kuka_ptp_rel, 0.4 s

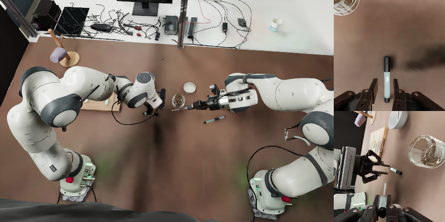R joints 25 11 12 -140 107 133 -73, 361 -75 166, -2 89 -45, 23 -44 -87, 14. L joints -43 17 -3 -134 -1 153 45, 373 155 62, 0 -5 -100, -100 -2 0, 29. Camera -146 23 1168, 43 3 -90, 8 -100 1

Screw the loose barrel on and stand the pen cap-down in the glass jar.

R: GRIP(0.0)
L: PTP_REL {A1 -0.50, A2 1.79, A3 0.71, A4 0.46, A5 1.29, A6 0.31, A7 -0.92}
L: GRIP(28.3)
